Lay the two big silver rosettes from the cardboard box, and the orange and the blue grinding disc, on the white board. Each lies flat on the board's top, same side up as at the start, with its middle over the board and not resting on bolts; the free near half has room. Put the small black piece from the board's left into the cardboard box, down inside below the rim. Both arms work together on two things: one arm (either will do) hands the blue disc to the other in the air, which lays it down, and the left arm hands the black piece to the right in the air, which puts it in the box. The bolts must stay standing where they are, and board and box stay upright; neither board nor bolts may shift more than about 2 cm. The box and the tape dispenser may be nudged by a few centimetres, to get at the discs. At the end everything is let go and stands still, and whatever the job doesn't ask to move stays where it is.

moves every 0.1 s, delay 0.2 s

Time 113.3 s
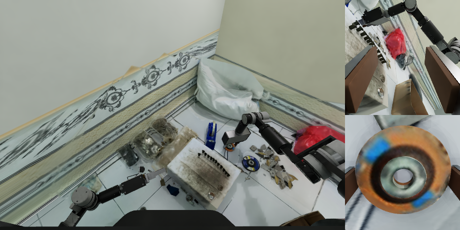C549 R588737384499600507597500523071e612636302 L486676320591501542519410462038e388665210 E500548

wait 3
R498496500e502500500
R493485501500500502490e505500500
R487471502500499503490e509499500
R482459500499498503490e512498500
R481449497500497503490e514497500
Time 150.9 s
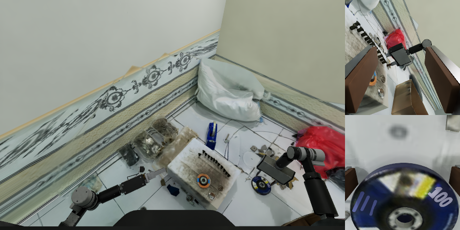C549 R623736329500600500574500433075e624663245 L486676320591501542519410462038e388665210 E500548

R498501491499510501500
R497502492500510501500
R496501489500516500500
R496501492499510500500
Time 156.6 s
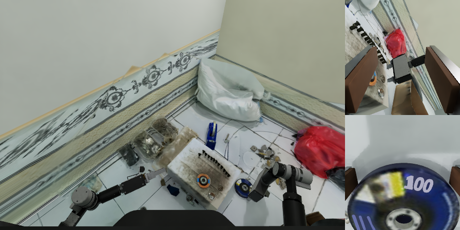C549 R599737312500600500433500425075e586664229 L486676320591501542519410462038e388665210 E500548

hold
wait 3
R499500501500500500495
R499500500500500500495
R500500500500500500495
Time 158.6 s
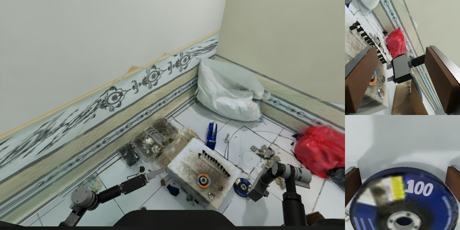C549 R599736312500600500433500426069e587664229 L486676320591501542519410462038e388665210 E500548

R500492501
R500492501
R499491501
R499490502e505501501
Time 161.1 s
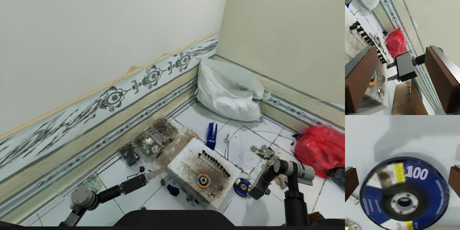C549 R599731313500600500433500426074e588664230 L486676320591501542519410462038e388665210 E500548

R501505499
R501504499e506501497
R501503499
R502503499
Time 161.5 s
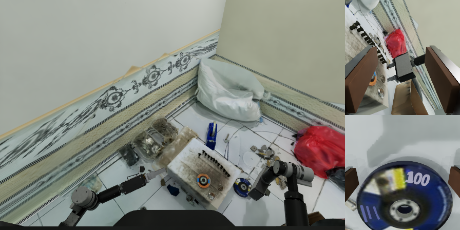C549 R599733312500600500433500426074e589664229 L486676320591501542519410462038e388665210 E500548

R501503499
R500502499
R500502499
R500502500
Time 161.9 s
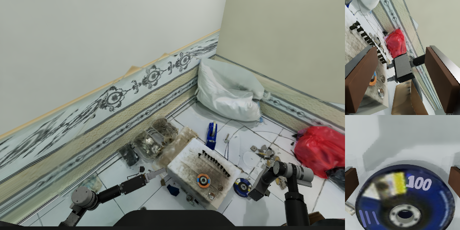C549 R599734312500600500433500426074e590665229 L486676320591501542519410462038e388665210 E500548

R500502500
R500502500
R500503500
R500503500
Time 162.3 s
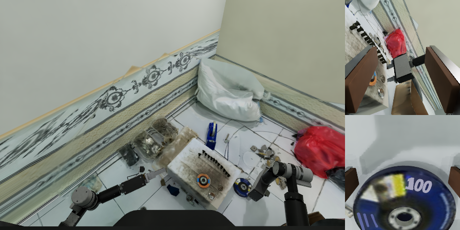C549 R599735312500600500433500426074e590665229 L486676320591501542519410462038e388665210 E500548

R500502500
hold
R499501500
R499501501
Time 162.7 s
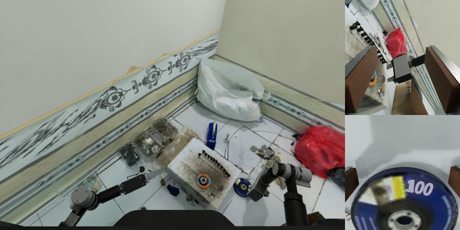C549 R599736312500600500433500426074e590665229 L486676320591501542519410462038e388665210 E500548

R499501501
R499501501
hold
hold
hold
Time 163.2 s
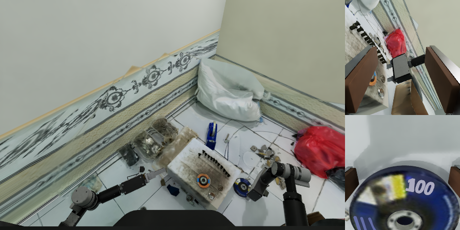C549 R599737313500600500433500426074e590665229 L486676320591501542519410462038e388665210 E500548

hold
R500500500500500500488
R500500500500500500488
R499500500500500500494
R500500500500500500495
R500500500500500500495
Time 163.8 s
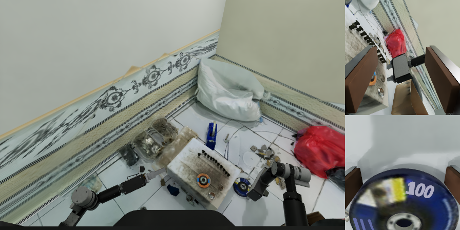C549 R599737313500600500433500426067e590665229 L486676320591501542519410462038e388665210 E500548

hold
R500500500500500500506
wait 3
R500498500
R500496500
R500495500
R500494501
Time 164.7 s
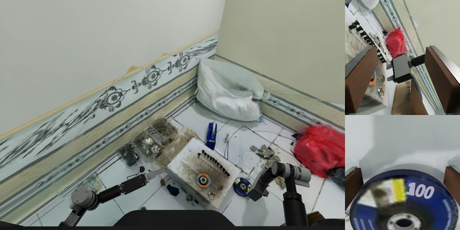C549 R599736312500600500433500426066e590665229 L486676320591501542519410462038e388665210 E500548

R499492501
R499491501
R499491502
R498490502
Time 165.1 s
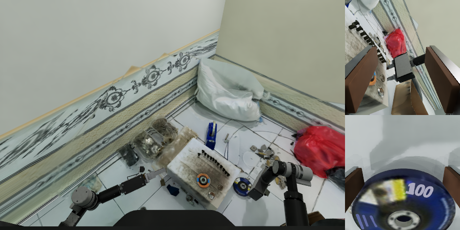C549 R599734312500600500433500426065e590665229 L486676320591501542519410462038e388665210 E500548

R498490502
R498490503
R498491503
R497492503
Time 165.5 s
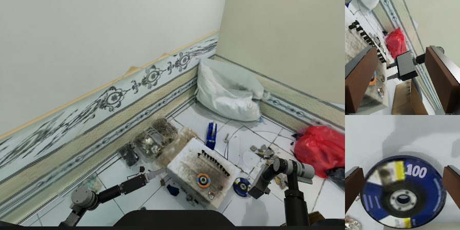C549 R598729313500600500433500426063e589664230 L486676320591501542519410462038e388665210 E500548

R497493503
R498494503
R498495502
R498496502
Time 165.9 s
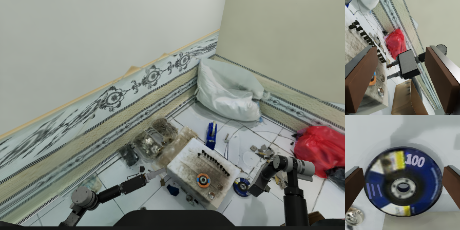C549 R597726314500600500433500426063e588664232 L486676320591501542519410462038e388665210 E500548

R499498501
hold
hold
hold
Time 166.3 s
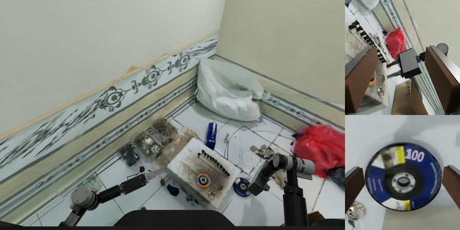C549 R596724315500600500433500426063e588664233 L486676320591501542519410462038e388665210 E500548

R502504498500500500514
R504509497500500500511
R504510496
R503509496
R503508497
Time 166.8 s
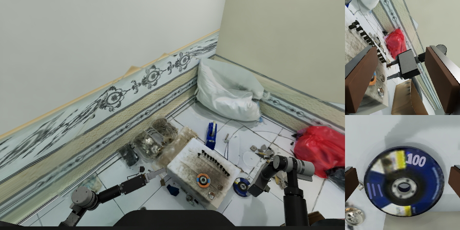C549 R597727314500600500433500426074e588664232 L486676320591501542519410462038e388665210 E500548

R503507497
R502505498
R501505499
R501506499
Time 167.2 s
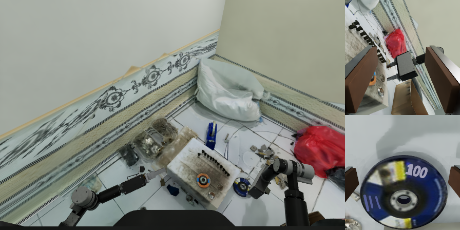C549 R598730313500600500433500426074e589665230 L486676320591501542519410462038e388665210 E500548

R501505499
R501505499
R501505499
R501504499
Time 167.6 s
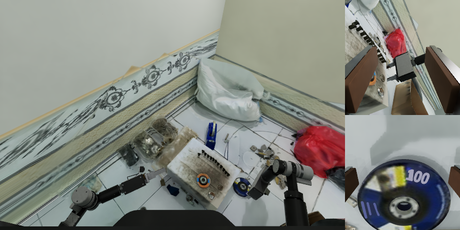C549 R598732313500600500433500426074e589665230 L486676320591501542519410462038e388665210 E500548

R501504499
R501503499
hold
R500502500
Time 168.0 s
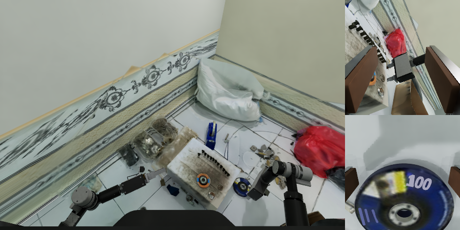C549 R599734313500600500433500426074e590665229 L486676320591501542519410462038e388665210 E500548

R500503500
R500502500
R500502500
R500503500
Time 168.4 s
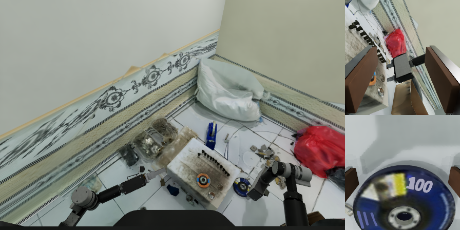C549 R599735313500600500433500426074e590665229 L486676320591501542519410462038e388665210 E500548

R500502500
R500502500
R500502500
R499501500
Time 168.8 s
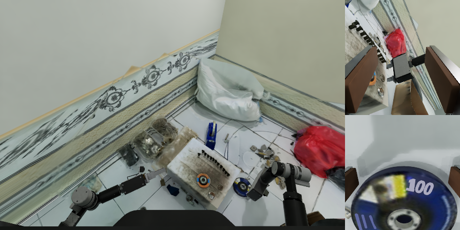C549 R599736313500600500433500426074e590665229 L486676320591501542519410462038e388665210 E500548

R499501501
R499501502
R498501502
hold
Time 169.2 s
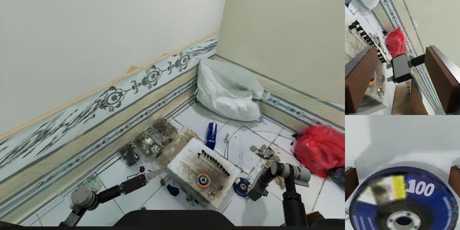C549 R598737313500600500433500426074e590665229 L486676320591501542519410462038e388665210 E500548

hold
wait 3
R500500500501500500494
R500500500501500500494
R500500499500500500495
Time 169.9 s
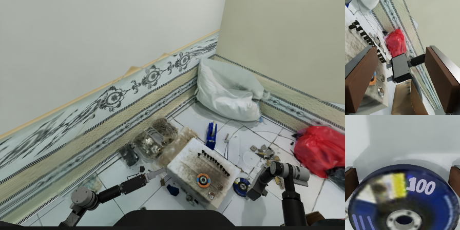C549 R598737313500600500433500426074e589665230 L486676320591501542519410462038e388665210 E500548

R500500500500500500495
hold
R500500500500500500506
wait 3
R500499500
R500498500
R499496501
R499495501
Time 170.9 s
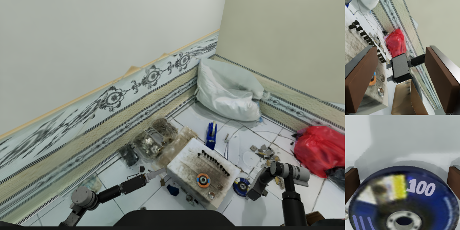C549 R598737313500600500433500426071e589665229 L486676320591501542519410462038e388665210 E500548

R499495501
R499495501
R499495501
R499495501
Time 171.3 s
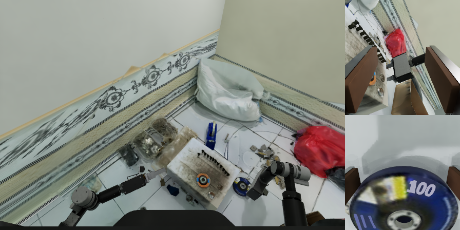C549 R598735313500600500432500426071e589665230 L486676320591501542519410462038e388665210 E500548

R499497501
R500498501
hold
hold
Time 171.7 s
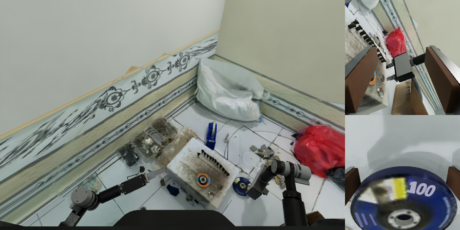C549 R598733313500600500432500426070e589664230 L486676320591501542519410462038e388665210 E500548

hold
R500498501500500500506
R499497501
R499496501
R499494501
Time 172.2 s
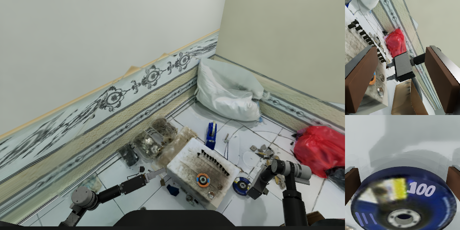C549 R597733314500600500433500426070e589664230 L486676320591501542519410462038e388665210 E500548

R498493502
R498493502
R498494502
R498495502
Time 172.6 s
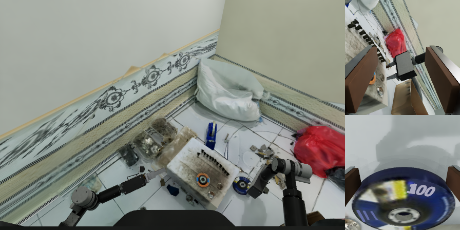C549 R597730314500600500433500426070e588664231 L486676320591501542519410462038e388665210 E500548

R499497501
hold
hold
hold
